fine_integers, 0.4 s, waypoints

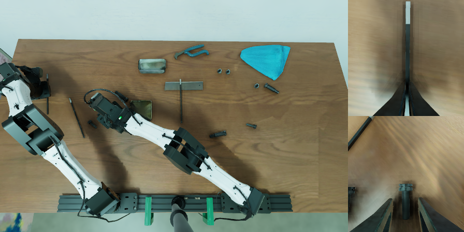R 370 318 16, 43 52 -74, 77 -64 0, 30. L 464 594 15, 37 8 -92, 20 -98 0, 4. Camera 33 34 909, 34 -2 -94, 0 -100 2
37021,31845,1631,-24138,-11353,-9385,3014,46410,59417,1531,-30241,-3038,-6012,433

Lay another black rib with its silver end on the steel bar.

37086,31846,4471,-23980,-11281,-9618,3112,46419,59311,4108,-30069,-2984,-6243,0
